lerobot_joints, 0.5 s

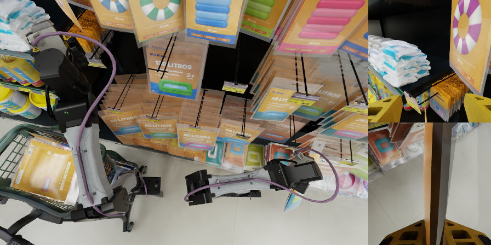R joints -81 32 31 -45 3 -48, 22 -439 997, 5 -70 -71, -59 -60 55, 12. L joints 15 68 90 -18 -19 2, 325 374 1385, 83 56 8, 56 -83 0, 57. Camera -78 4 1736, 42 2 -91, 2 -100 -1
{"right_j1.pos": -81.3, "right_j2.pos": 31.9, "right_j3.pos": 31.2, "right_j4.pos": -44.6, "right_j5.pos": 3.4, "right_j6.pos": -47.8, "right_grip.pos": 13, "left_j1.pos": 14.9, "left_j2.pos": 67.6, "left_j3.pos": 90.3, "left_j4.pos": -17.8, "left_j5.pos": -19.0, "left_j6.pos": 1.8, "left_grip.pos": 61}

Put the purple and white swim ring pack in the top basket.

{"right_j1.pos": -81.3, "right_j2.pos": 31.6, "right_j3.pos": 31.2, "right_j4.pos": -44.6, "right_j5.pos": 3.5, "right_j6.pos": -47.8, "right_grip.pos": 0, "left_j1.pos": 13.8, "left_j2.pos": 69.7, "left_j3.pos": 91.0, "left_j4.pos": -12.0, "left_j5.pos": -13.1, "left_j6.pos": 2.2, "left_grip.pos": 61}
